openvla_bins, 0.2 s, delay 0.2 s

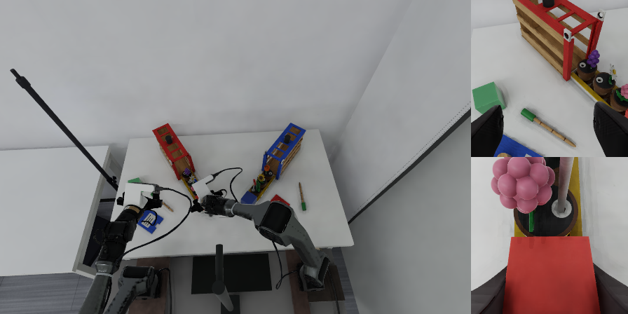R -136 186 1073, -28 10 96, 84 -45 29, 46. L -315 127 894, 2 -36 93, 100 7 1, 70. Camera 1032, -2 -56 -83

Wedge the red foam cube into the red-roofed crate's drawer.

129 127 129 128 128 128 126 128 128 128 128 128 128 200
